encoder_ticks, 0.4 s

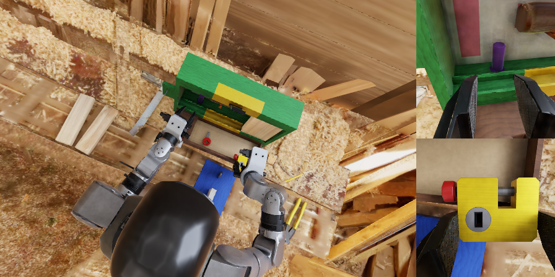R joints -30 -41 13 -13 101 73 -61, 278 -147 75, 45 9 -89, 22 -98 1, 62. L joints -2 -1 -8 -11 3 13 6, 339 103 106, 98 -4 -17, -4 -100 0, 30. Camera 71 32 857, 28 -3 -96, 46 -87 16
1709,1583,2197,1905,3197,2881,1359,62,2028,2037,1958,1921,2077,2194,2118,30

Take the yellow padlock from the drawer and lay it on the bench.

1935,1539,2049,1736,3198,2786,1335,21,2033,2037,1950,1917,2079,2194,2116,31
